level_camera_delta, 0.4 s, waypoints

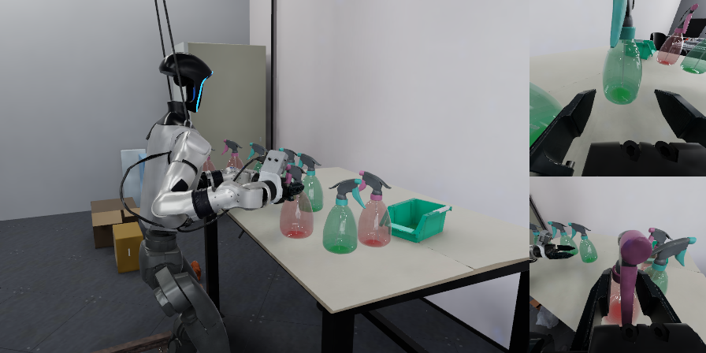R 76 243 969, 66 8 75, 75 2 -66, 30. L 83 339 1323, 92 16 -36, -36 -4 -93, 81. Camera 409, 0 22 98, 100 0 0

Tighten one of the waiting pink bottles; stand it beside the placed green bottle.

R510529435498519503470 L503492500501501496501
